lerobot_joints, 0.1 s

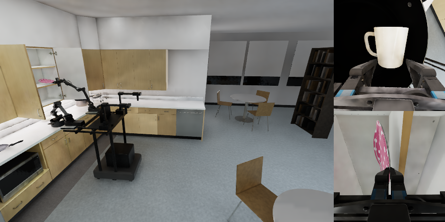R joints 0 18 -49 3 35 86, 629 -290 680, 99 0 -10, -10 -1 -99, 1. L joints -30 54 -24 -32 61 39, 423 -46 70, -21 -44 -88, -72 -54 44, 75. Camera -1610 2239 1136, 10 -94 -33, -99 -11 0
{"right_j1.pos": -0.2, "right_j2.pos": 18.4, "right_j3.pos": -49.3, "right_j4.pos": 3.2, "right_j5.pos": 34.9, "right_j6.pos": 86.0, "right_grip.pos": 2, "left_j1.pos": -29.5, "left_j2.pos": 54.0, "left_j3.pos": -23.9, "left_j4.pos": -32.1, "left_j5.pos": 60.6, "left_j6.pos": 39.0, "left_grip.pos": 99}

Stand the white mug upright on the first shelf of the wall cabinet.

{"right_j1.pos": 0.1, "right_j2.pos": 22.3, "right_j3.pos": -56.2, "right_j4.pos": 3.1, "right_j5.pos": 37.4, "right_j6.pos": 86.1, "right_grip.pos": 0, "left_j1.pos": -30.0, "left_j2.pos": 55.7, "left_j3.pos": -24.8, "left_j4.pos": -32.4, "left_j5.pos": 60.1, "left_j6.pos": 39.6, "left_grip.pos": 100}
